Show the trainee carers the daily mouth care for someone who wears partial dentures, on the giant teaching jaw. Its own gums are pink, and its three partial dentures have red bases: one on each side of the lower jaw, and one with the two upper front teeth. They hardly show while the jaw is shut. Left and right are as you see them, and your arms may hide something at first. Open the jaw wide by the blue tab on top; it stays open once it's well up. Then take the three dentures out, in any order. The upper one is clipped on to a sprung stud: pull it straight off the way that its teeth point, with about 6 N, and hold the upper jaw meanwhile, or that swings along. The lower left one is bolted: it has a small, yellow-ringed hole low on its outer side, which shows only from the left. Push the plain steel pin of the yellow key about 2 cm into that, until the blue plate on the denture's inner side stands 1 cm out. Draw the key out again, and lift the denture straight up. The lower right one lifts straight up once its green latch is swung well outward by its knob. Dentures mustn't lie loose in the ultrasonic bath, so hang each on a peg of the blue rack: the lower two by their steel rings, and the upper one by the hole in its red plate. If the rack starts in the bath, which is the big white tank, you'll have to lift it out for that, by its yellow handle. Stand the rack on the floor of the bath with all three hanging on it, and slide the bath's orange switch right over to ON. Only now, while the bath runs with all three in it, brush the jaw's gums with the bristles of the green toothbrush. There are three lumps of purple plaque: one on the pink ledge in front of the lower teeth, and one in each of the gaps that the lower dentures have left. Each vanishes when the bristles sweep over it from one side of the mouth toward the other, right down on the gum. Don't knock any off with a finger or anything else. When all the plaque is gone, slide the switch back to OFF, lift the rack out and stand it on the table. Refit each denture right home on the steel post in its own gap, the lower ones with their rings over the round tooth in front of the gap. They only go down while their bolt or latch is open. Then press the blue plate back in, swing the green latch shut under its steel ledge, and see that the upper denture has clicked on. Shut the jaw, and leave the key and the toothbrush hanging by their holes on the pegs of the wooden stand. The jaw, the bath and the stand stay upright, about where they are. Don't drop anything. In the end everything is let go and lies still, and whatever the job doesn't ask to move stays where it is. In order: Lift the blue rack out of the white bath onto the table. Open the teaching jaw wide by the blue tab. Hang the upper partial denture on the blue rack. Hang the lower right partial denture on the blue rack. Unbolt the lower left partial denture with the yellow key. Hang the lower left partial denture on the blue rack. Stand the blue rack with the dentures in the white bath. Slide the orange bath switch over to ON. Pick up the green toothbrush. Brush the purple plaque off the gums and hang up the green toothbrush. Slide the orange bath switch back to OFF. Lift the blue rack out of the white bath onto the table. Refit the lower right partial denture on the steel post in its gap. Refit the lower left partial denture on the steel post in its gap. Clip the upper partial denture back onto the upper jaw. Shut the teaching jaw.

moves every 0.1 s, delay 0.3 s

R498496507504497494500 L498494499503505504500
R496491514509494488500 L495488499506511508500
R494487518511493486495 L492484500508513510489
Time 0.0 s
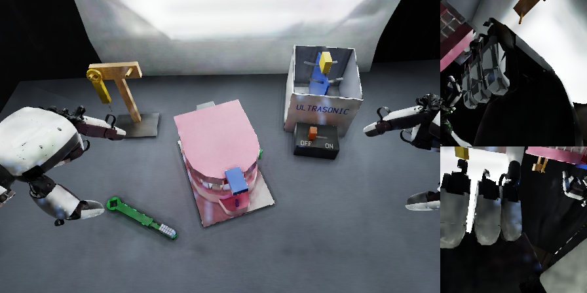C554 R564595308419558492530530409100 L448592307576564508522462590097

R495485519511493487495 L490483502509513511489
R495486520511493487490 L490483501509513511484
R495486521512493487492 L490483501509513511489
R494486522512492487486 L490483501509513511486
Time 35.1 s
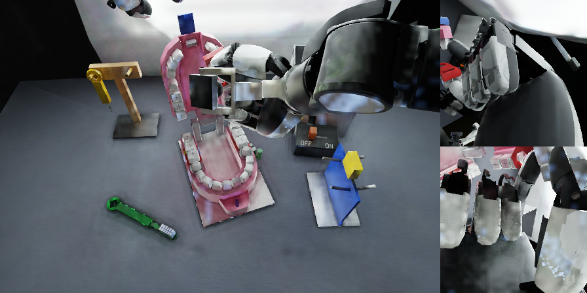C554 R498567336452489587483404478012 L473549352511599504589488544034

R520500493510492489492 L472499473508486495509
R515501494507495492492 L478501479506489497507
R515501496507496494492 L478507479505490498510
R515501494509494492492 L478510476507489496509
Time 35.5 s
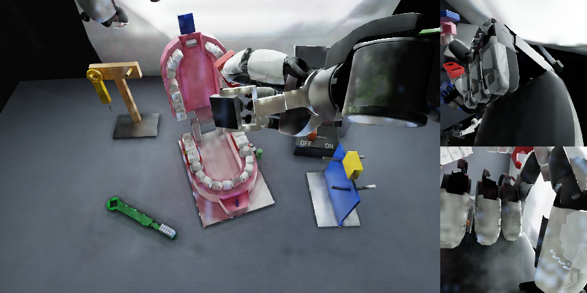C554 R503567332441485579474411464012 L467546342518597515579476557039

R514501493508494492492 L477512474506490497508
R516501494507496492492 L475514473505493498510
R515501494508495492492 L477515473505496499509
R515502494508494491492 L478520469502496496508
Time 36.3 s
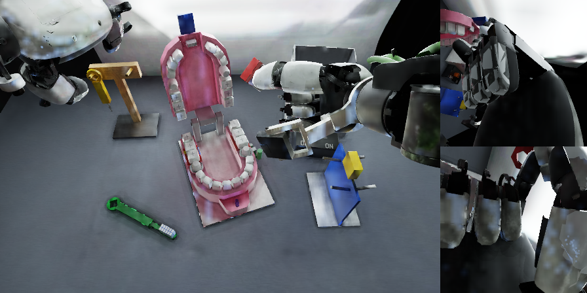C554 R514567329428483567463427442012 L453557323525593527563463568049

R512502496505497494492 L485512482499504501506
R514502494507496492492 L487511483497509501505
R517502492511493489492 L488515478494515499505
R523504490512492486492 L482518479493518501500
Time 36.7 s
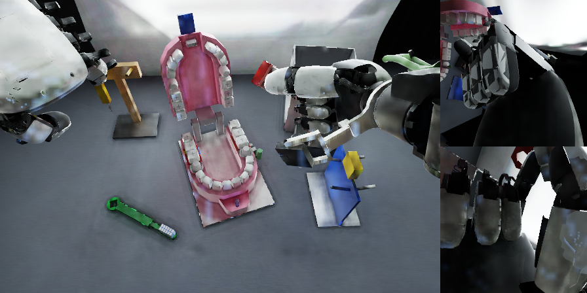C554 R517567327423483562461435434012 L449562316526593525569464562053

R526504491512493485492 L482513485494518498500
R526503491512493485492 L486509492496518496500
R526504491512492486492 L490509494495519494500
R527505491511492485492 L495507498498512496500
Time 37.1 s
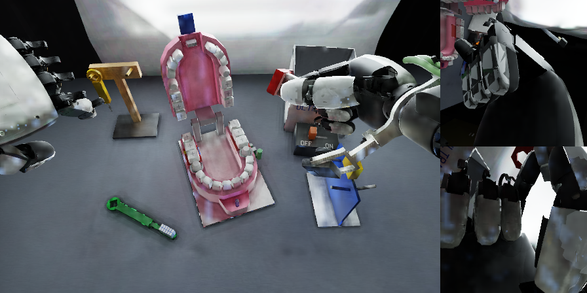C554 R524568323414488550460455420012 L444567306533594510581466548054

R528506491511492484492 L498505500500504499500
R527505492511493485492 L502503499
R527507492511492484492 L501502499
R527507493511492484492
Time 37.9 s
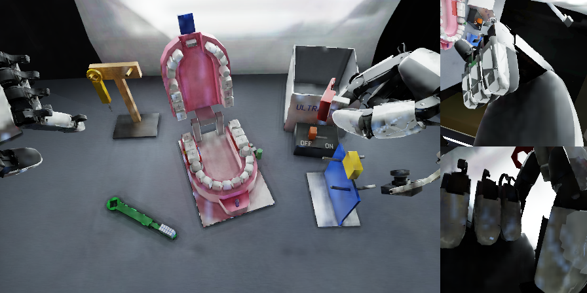C554 R541572316404511526473497404012 L441570305539592501586464536054

R524507498511490485492
R522508498511490485492
R521509499511489485492
R518509498510488486492
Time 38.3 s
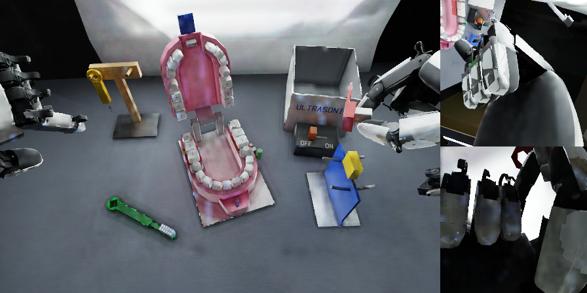C554 R549575314405527515489515402012 L441570305539592500586464536054

R517510498510488486492
R516512498510488487492
R515513498510488487492
R513514497510488487492
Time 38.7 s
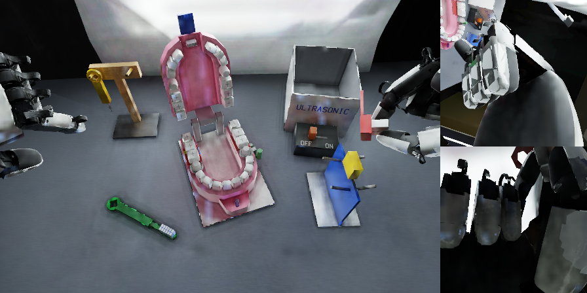C554 R555578312409541506507528404012 L441570305539592500586464536054

R512515496510487488492
R512516496509487488492
R512517497510487488492
R511516497510487489492
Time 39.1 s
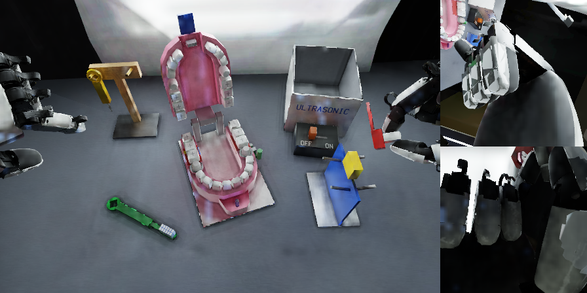C554 R560583310419558496532539414012 L441570305539592500586464536054

R510517496510487489492
R506511498506492493492
R505510498505493495492
R506510499507492494492
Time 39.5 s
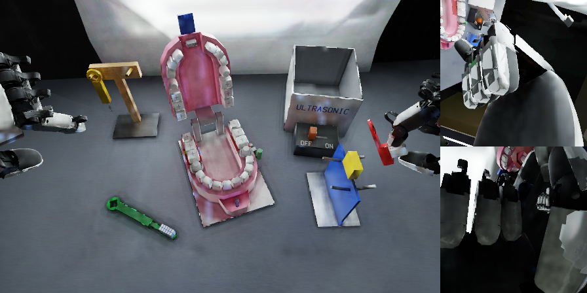C554 R565589309431572492554543428012 L441570305539592500586464536054

R507511498507492494492
R504507499504495497492
R503506499503496497492
R503507499505496496492
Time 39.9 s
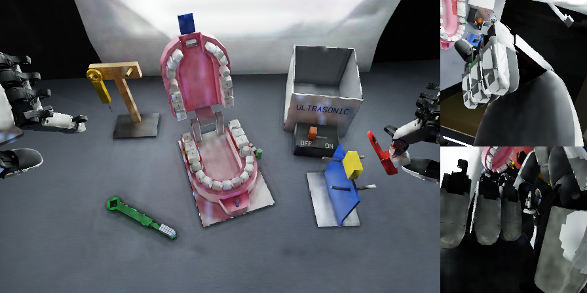C554 R567593308438578491564544437012 L441570305539592500586464536054

R504507499505495496492
R504508498504495497492
R504508499505495496492
R503505500503497498492
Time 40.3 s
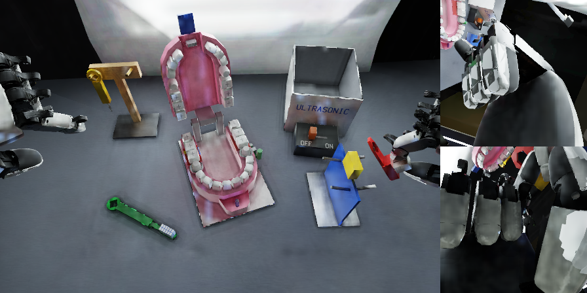C554 R568594307441581492569545443011 L441570305539592500586464536054

R501502500
hold
hold
hold
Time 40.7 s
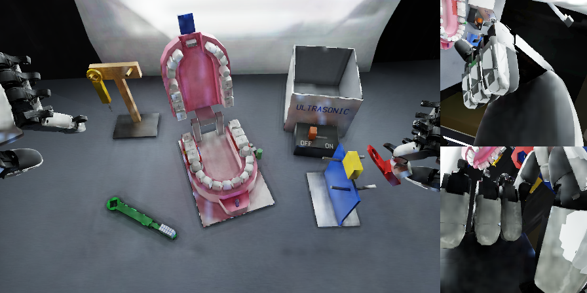C554 R569597307445583493574544449011 L441570305539592500586464536054

hold
R497502501
R494502500501499500492
R492502500
R492502500
R491503500
R490503500
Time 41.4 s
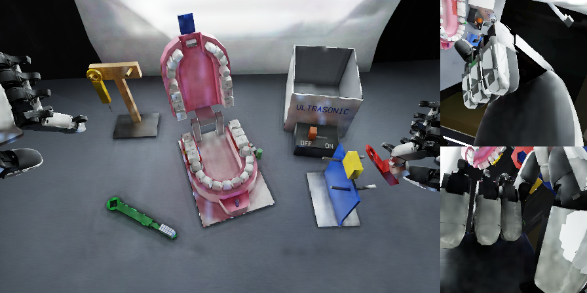C554 R568597307445583493574545450011 L441570305539592500586464536054

R491503499
R493503499
R493504499
R493505500
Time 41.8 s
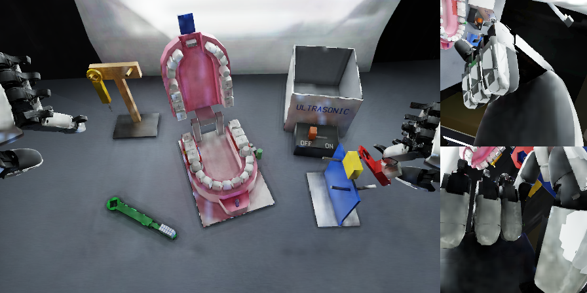C554 R565598307445583493574545450011 L441570305539592500586464536054

R494503499
R497501499
R498500500
hold
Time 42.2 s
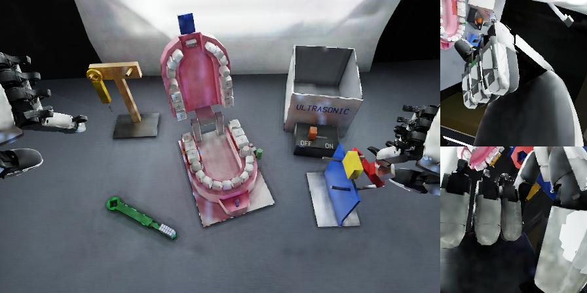C554 R563600307445583493574545450011 L441570305539592500586464536054

hold
R499500500500500500518
R499500500500500500518
R499500500500499500514
R500500500500500500508
R500500500500500500506
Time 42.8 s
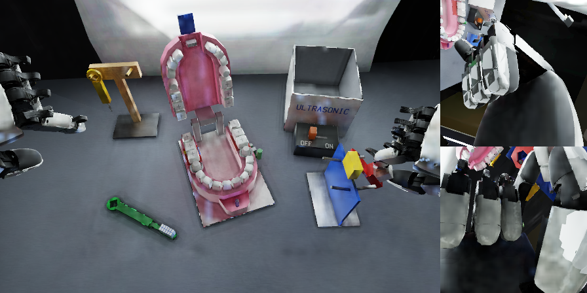C554 R563600307445583493574545450013 L441570305539592500586464536054

R500501500500500500505
R501501500500500500505
R500500500500500500505
R500500500500500500505
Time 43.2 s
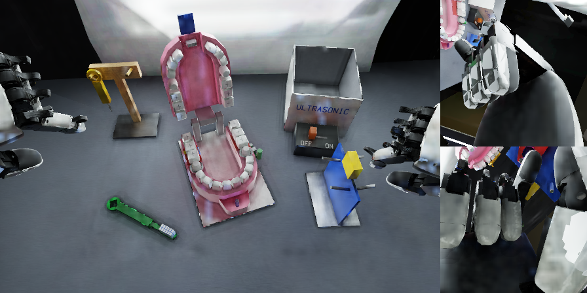C554 R563599307445583493574545451019 L441570305539592500586464536054

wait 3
R507488502
R514475503499500499500
R504473515495505494500
R490475525492509489500
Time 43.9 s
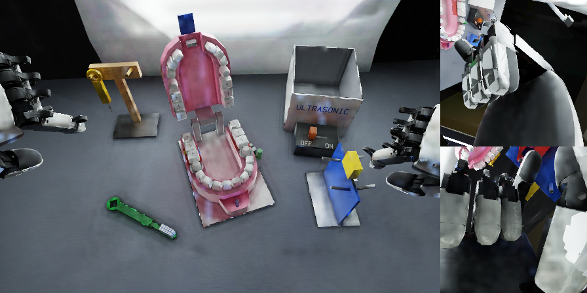C554 R563599307444583492574545450020 L441570305539592500586464536054

R482482531492512489500
R483490532493513490500
R481496532492514490500
R477499531492515491500
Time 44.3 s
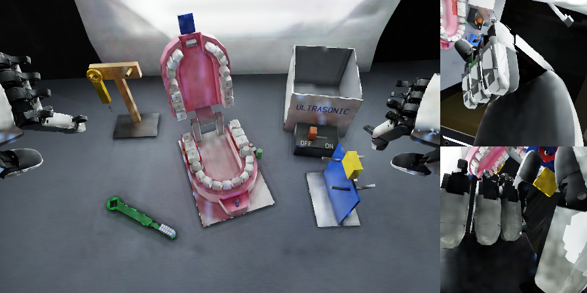C554 R560591314452587488573531439020 L441570305539592500586464536054

R470501528494515491500
R466502524494514491500
R461503517493514491500
R459503514494513490500
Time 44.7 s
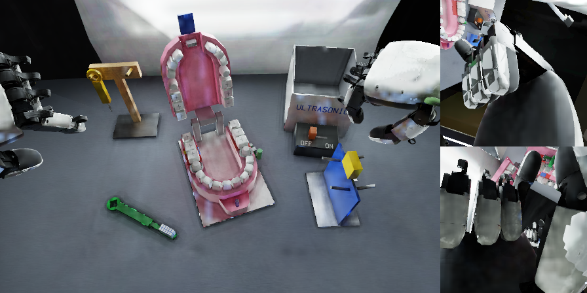C554 R554590327462592488560515422020 L441570305539592500586464536054

R457504508496513490500
R457505505497513489500
R457508500499513488500
R455510494499513488500
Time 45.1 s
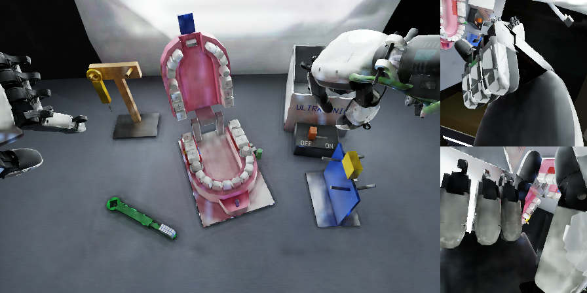C554 R542591332470595486543500410020 L441570305539592500586464536054

R456514489500511488500
R459515488500510491500
R466513489500507492500
R474513490500506494500
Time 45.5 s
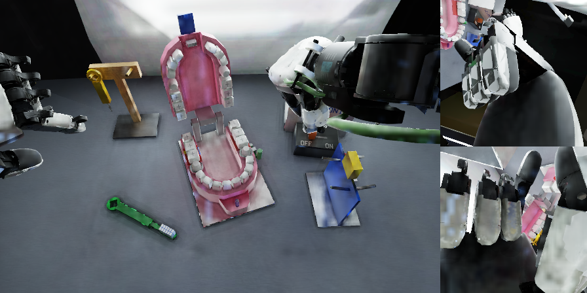C554 R529595331484598490523494403020 L441570305539592500586464536054

R479512492500505495500
R485510494500504496500
R487508495500503497500
R490507496500503497500
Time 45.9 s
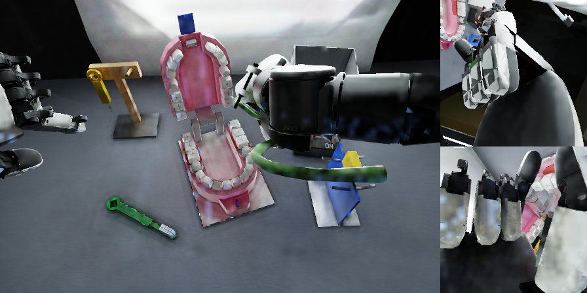C554 R519599328492599491513492401020 L441570305539592500586464536054

R491506497500503498500
R492506497500502498500
R493505497501502498500
R493506497501503498500
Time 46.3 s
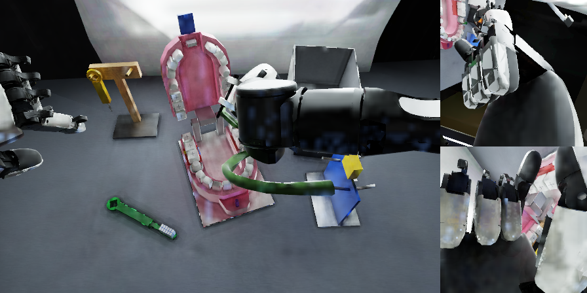C554 R517601327494600492508492401020 L441570305539592500586464536054

R495504497
R497502498
hold
hold
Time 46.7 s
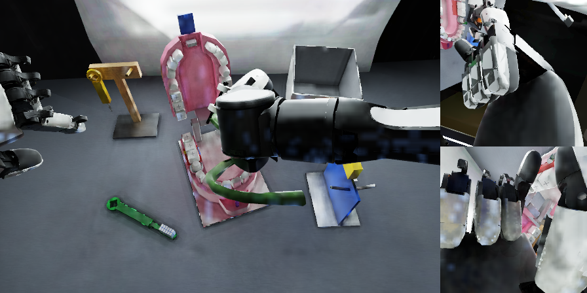C554 R514603325497600493505493400020 L441570305539592500586464536054

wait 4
R500506500
R499510500
R499511500
R498508499
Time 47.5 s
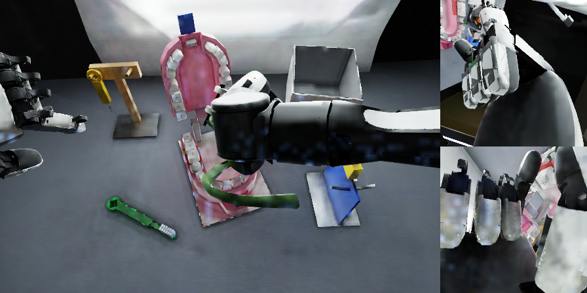C554 R514604326497600493504494400020 L441570305539592500586464536054

R498507500
R499507500
R499508500
R499507499
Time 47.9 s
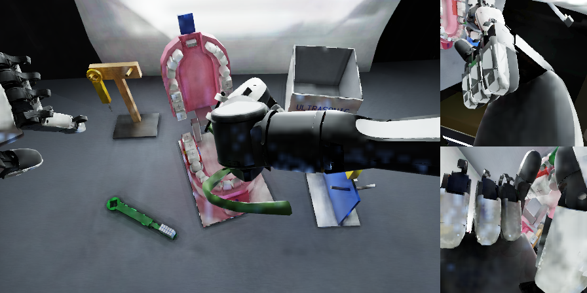C554 R514607325497600493504493400020 L441570305539592500586464536054

R498503499500499500479
R498502499500499500479
R497501500500499501489
R497500500
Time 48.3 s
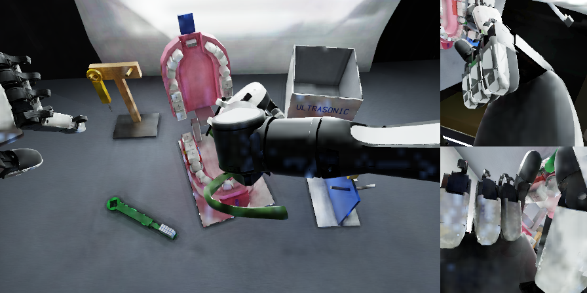C554 R515609325498600493503493400014 L441570305539592500586464536054

R497500500
R497500500
R497500501
R497500501
R497500500
R497500500
R497500500
R498500500
R498500500
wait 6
R501500503500492500497
R504500505500485500497
R506500507501481501497
R505500507500481501497
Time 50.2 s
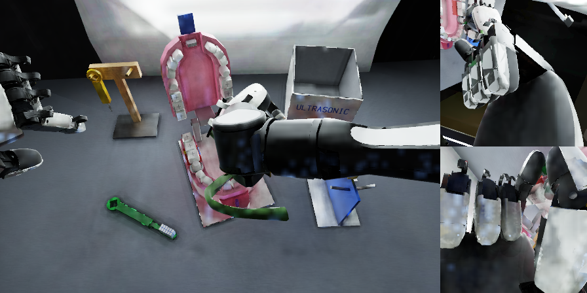C554 R515610325499600493506493400007 L441570305539592500586464536054

R505499509500481500497
R505499510501481501497
R503499507501489501497
R503499508501489500497
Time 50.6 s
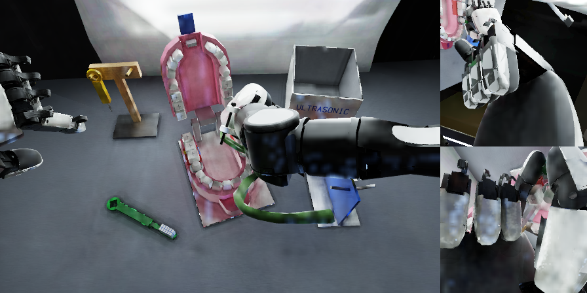C554 R517610327501600492532492405007 L441570305539592500586464536054

R502498509501486500497
R502498508500489500497
R501499508500489501497
R501499510501486501497
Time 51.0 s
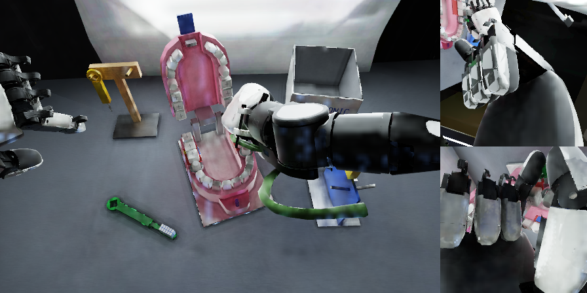C554 R518610330502600493549493413007 L441570305539592500586464536054

R501499509501489501497
R501500505500496500521
R501500503500499500521
R500499502500500499515
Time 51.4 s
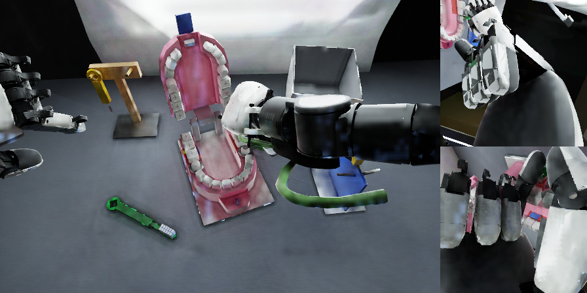C554 R518610332502600493563494423007 L441570305539592500586464536054

R502499501500502499510
R502500500500502499507
R503500500500501499505
R503500500500501499505
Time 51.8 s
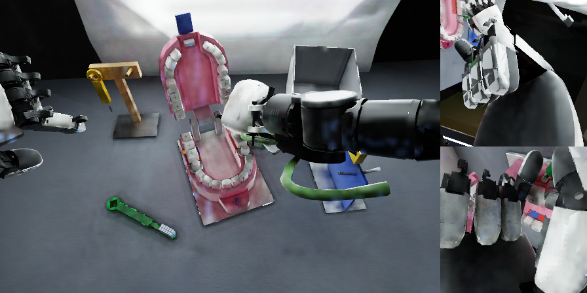C554 R517610333502600494564494424017 L441570305539592500586464536054

R503500501500501499505
R502500501500501500505
hold
hold
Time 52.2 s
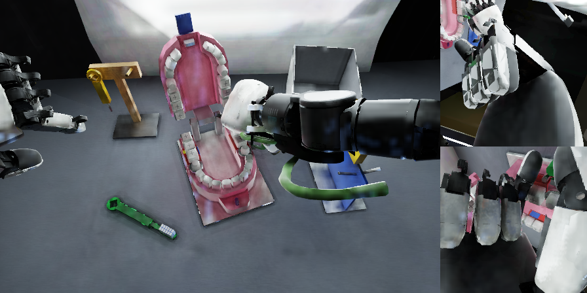C554 R517610333502600494564494424018 L441570305539592500586464536054

hold
R500500499500500499496
R498500498
R497500500
R496500502
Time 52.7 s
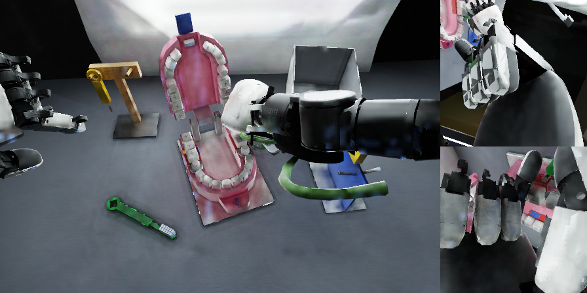C554 R517610333502600493564494423018 L441570305539592500586464536054

R496500504
R495500505
R496500503
R496500501
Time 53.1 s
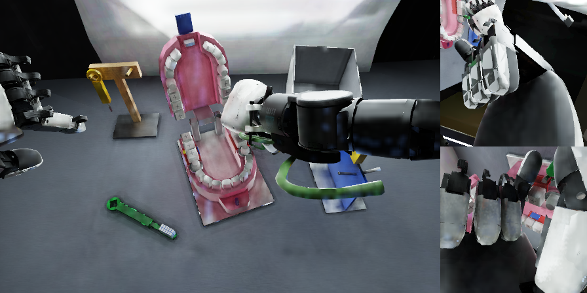C554 R517610333503600494563493423018 L441570305539592500586464536054

R495499500
R496499499
R495499499
R496499500
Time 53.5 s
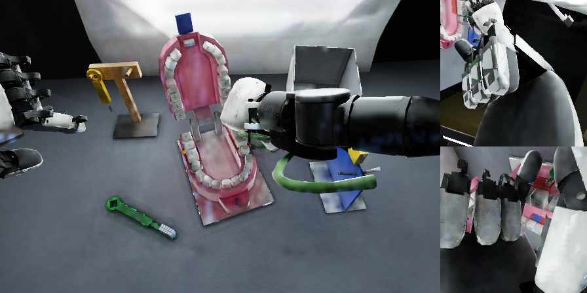C554 R517610334504600493563493423018 L441570305539592500586464536054

R496499500
R496499499
R496500499
R497500499
R498500499
R498500499
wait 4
R497500502500500501493
R496500504500500501493
R496500503500499501495
R494499501
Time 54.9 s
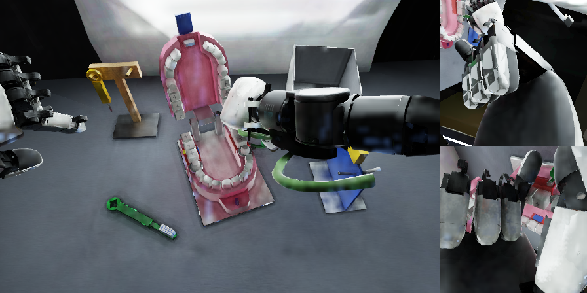C554 R517610335504600494563493422016 L441570305539592500586464536054

R494499499
R494499498
R494499498
R495499498
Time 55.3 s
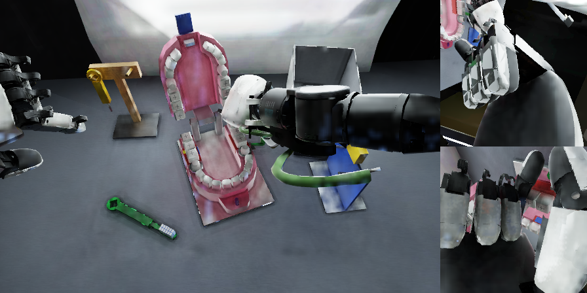C554 R518610336504600494563493422011 L441570305539592500586464536054

R495500498
R495500498
R496500498
R496500498
R496500499
R496500499
R496500499
R497500499
R497500499
R497500499
R497500499
R497500499
R498500499
R498500499
R498500499
R498500499
R498500499
R498500499
R499488500500499500511
R501475501501497500511
R500478498504492501507
R505488496507487499506
R525499501509488493506
R537501507510490492506
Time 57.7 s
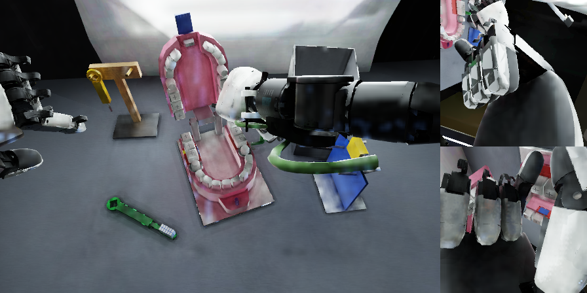C554 R508602334497600496572499430013 L441570305539592500586464536054

R538501510510491493508
R534500510510489493507
R532501511509488493509
R530502512508489494508
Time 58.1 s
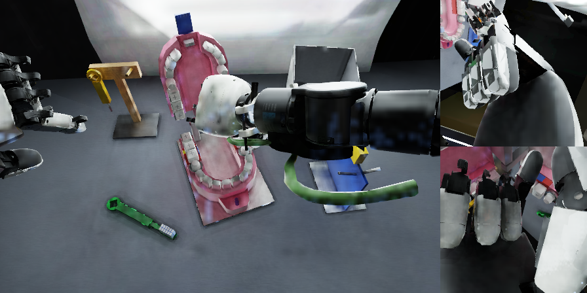C554 R505600329496600505587506452016 L441570305539592500586464536054

R531503515508489493511
R529504518509489493509
R528504520510489493511
R527505520510490493509
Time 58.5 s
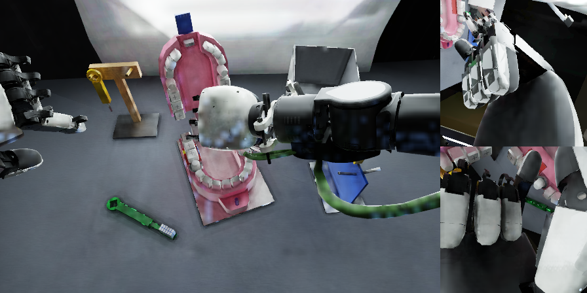C554 R502599326493599511597509478021 L441570305539592500586464536054

R525506519510489493510
R524507519510490493508
R525507519508497494507
R524508519509497495506
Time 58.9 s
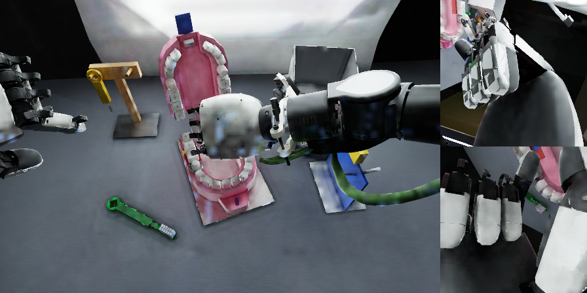C554 R501598325491598518600509504027 L441570305539592500586464536054

R523508519511493495505
R524509519508497494505
R524509521508496494500
R522510521511492495500
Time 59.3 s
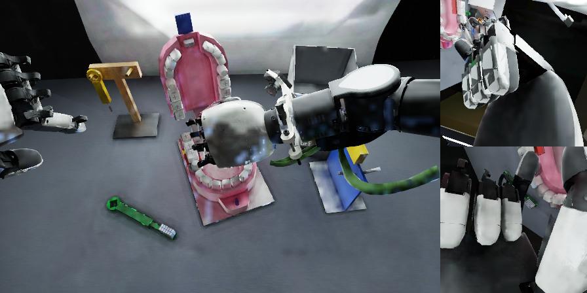C554 R500598325487596525597507523030 L441570305539592500586464536054

R524509522509498495500
R526509521505505495500
R525507521505507495500
R526507521505507495500
